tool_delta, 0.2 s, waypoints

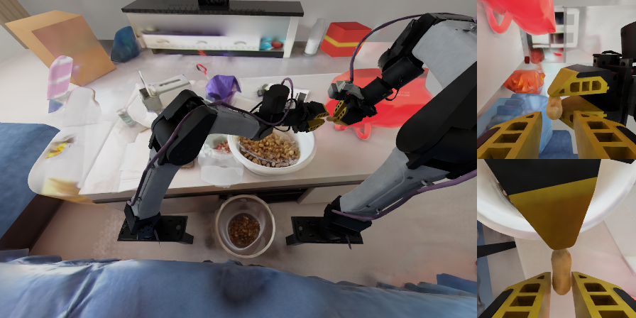R 319 346 381, -42 91 6, 16 0 99, 18. L 274 347 387, 100 1 1, 1 -100 0, 28. Camera 980, -1 84 55, 100 1 0

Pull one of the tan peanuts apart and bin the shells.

R500500500500500500498 L498497515501501499499
